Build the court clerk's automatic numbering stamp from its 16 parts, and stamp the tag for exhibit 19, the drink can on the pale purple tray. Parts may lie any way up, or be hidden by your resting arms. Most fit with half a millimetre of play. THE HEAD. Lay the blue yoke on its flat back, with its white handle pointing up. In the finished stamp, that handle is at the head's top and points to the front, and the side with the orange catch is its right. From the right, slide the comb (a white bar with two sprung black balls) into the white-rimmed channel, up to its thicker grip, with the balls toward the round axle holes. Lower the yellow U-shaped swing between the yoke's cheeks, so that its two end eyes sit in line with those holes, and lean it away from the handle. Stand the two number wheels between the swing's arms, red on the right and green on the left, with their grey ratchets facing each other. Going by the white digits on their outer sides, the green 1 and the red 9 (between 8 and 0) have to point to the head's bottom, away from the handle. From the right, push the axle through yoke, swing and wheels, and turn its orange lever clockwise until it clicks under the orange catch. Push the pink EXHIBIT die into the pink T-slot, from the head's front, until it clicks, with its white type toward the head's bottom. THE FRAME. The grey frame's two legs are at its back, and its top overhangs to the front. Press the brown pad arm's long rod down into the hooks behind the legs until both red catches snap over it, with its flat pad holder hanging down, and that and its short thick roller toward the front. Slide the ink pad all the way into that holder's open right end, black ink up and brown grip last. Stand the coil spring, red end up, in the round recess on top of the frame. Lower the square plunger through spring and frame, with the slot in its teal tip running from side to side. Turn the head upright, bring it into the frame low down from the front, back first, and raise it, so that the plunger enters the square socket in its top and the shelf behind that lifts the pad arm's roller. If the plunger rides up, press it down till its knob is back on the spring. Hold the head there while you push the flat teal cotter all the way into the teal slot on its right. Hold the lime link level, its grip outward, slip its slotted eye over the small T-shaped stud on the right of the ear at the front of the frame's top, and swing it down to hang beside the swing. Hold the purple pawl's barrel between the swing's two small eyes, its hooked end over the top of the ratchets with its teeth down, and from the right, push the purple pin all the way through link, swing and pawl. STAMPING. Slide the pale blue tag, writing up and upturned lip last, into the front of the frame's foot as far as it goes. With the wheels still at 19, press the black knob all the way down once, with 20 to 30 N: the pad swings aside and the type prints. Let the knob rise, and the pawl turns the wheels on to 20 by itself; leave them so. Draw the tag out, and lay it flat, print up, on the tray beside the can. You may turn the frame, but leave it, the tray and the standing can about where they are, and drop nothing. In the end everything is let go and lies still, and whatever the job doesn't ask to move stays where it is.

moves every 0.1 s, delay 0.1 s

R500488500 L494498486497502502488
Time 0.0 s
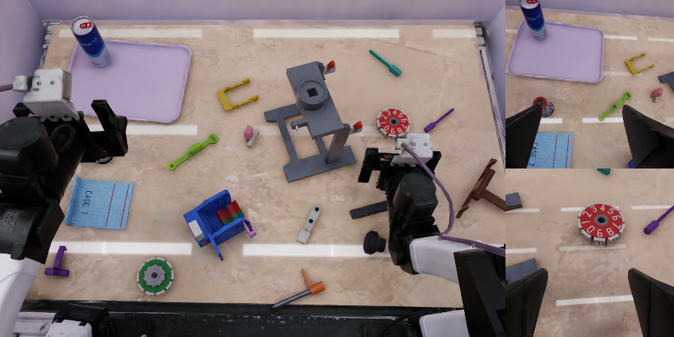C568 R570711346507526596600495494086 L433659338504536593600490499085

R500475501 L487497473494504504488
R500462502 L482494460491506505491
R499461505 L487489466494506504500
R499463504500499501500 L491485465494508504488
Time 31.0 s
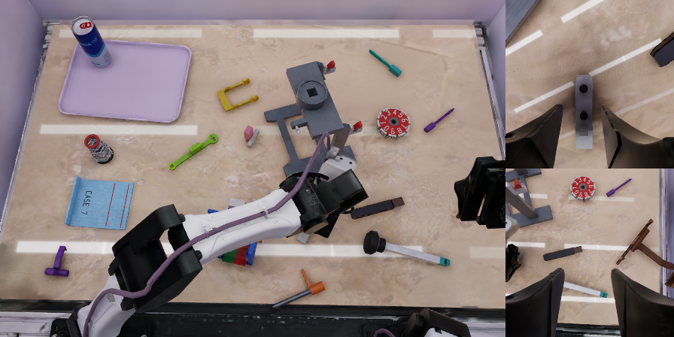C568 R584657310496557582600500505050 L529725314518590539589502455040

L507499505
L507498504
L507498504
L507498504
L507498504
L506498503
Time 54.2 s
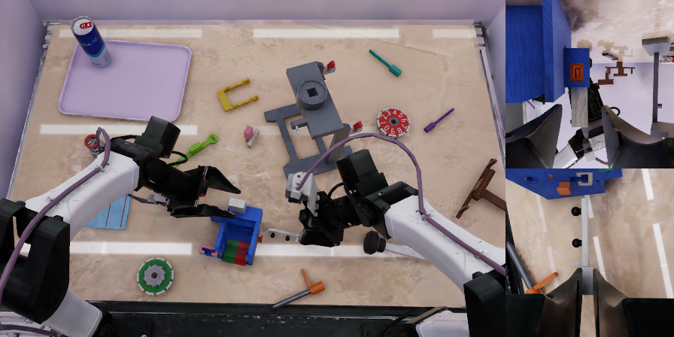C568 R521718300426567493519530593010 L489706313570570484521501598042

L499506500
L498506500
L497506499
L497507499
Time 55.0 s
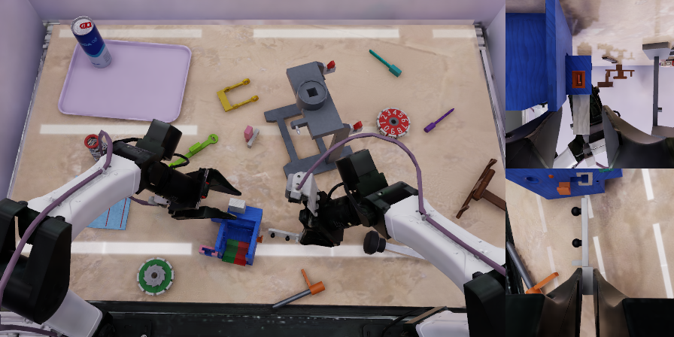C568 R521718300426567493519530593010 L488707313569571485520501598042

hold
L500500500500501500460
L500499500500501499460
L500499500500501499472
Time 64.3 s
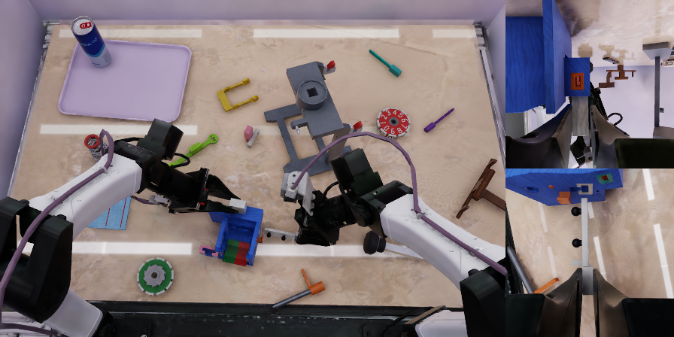C568 R519718300426567493519531593010 L489707313569571485521500598016

R497500500
R494500499501500500491
R493500499
R494500499
R495500498
R496500499
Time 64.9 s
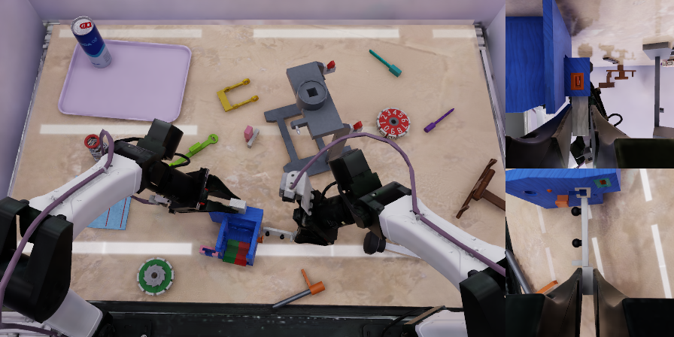C568 R518718301426567494519529594010 L489707313569571485521500598016

R497500498
R497500498
R498500499
hold
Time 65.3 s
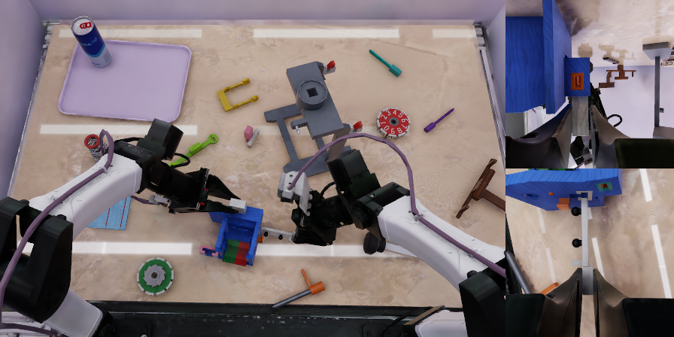C568 R517718301426567494519530594010 L489707313569571485521500598016

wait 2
R498498503501500501491
R496495506502500501491
R494494508
R492493509502501501491
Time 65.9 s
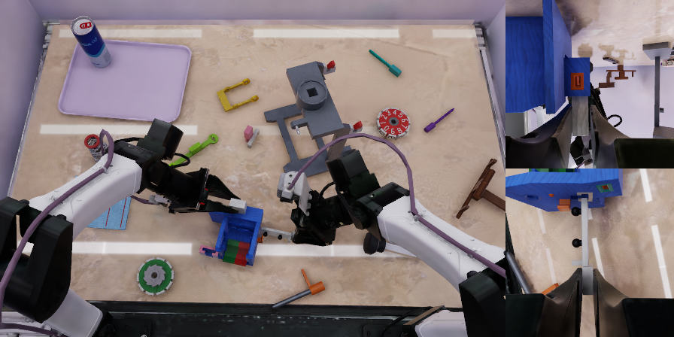C568 R517718301426567494519530594010 L489707313569571485521500598016

R491493510
R490494510
R490495508
R490495508
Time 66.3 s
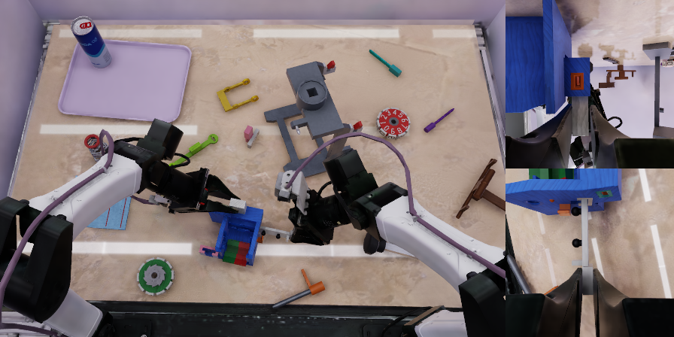C568 R516717301426567495520529594010 L489707313569571485521500598016

R492497506
R494499504500499502491
R496501502499499501491
R497502501
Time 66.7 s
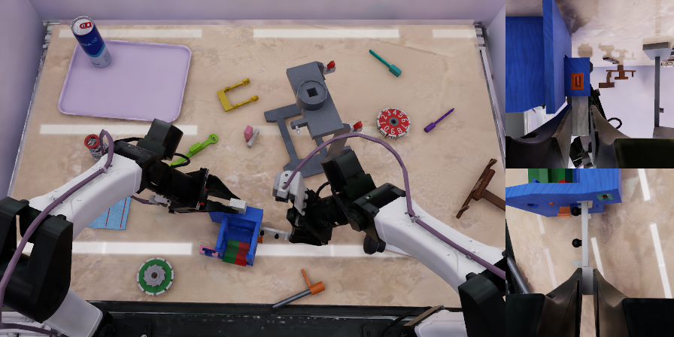C568 R515717301427568495521529593010 L489707313569571485521500598016

R497502501
R497501501
R497501501
R497501501
R497501501
R497501501
R498500501
hold
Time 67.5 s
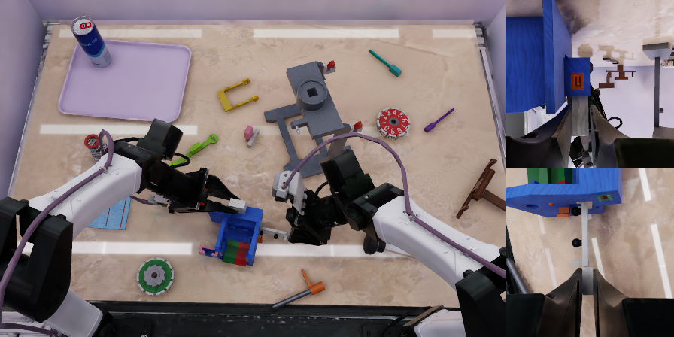C568 R515718301426567495520529593010 L488707313569571485521500598016

hold
hold
hold
hold
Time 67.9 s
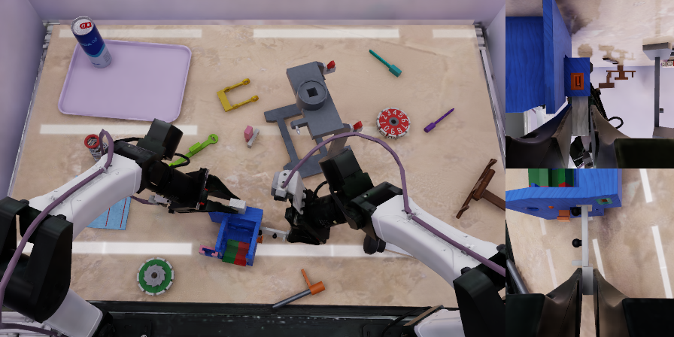C568 R514718301426567494520530593010 L488707313569571485521500598016

R499497503501500500491
R497494506502500501491
R490493509502501501491
R482492513503502501491
R477492513503502501491
R475493513504502501491
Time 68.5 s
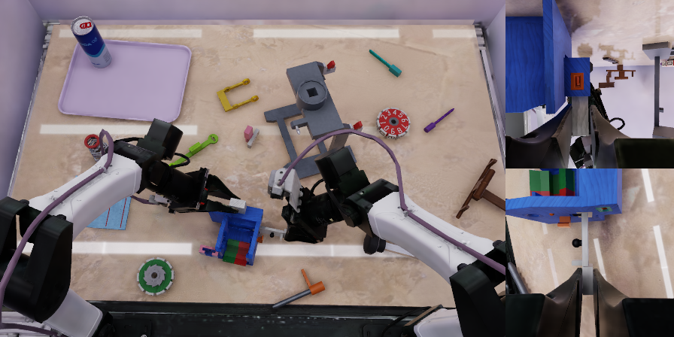C568 R511717302426567493519531593010 L489707313569571485521500598016

R476494513504503502491
R476494512504503502491
R476494512503503502491
R477494511503502501491
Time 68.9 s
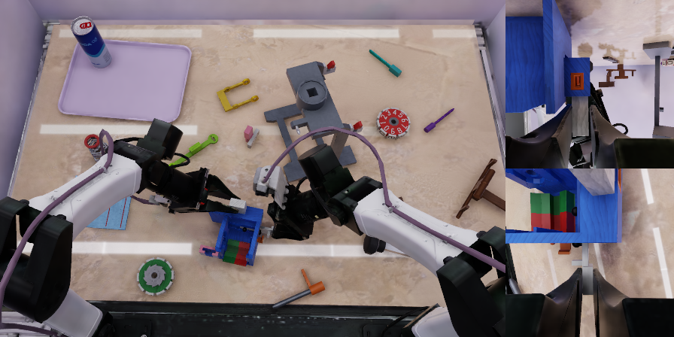C568 R505717303426567493519530593010 L489707313569570485521500598016

R482494510503502501491
R485494509504501502491
R487494509504501502491
R488494508504501502491
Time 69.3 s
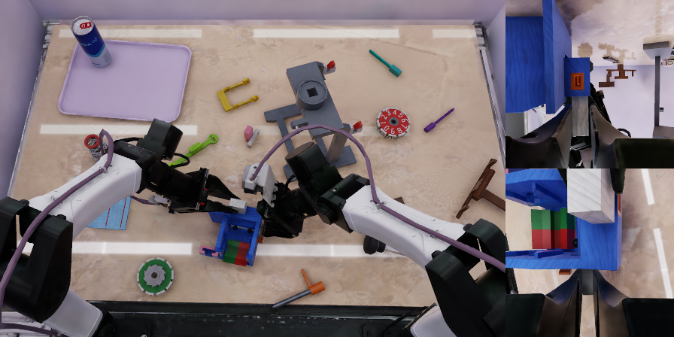C568 R501717304426567493519531593010 L489707313569570485521500598016

R492496506503501501491
R495497504503501501491
R497499502
R498501501502501501491
R498501501
R498501501
R498500501
R498500501
R498500501
